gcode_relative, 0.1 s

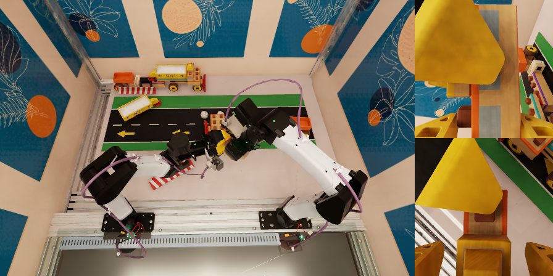R 215 -111 218, 21 28 -93, 71 -70 -5, 66. L 244 -79 208, 25 -97 3, -12 -6 -99, 43. Camera -166 -1 943, 50 -1 -87, -1 -100 0

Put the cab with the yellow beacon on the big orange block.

T1 G91 G1 X0.0 Y0.0 Z0.0 A0.0 B0.0 C0.0 S65.5
T2 G91 G1 X0.0 Y0.0 Z0.0 A0.0 B0.0 C0.0 S0.0
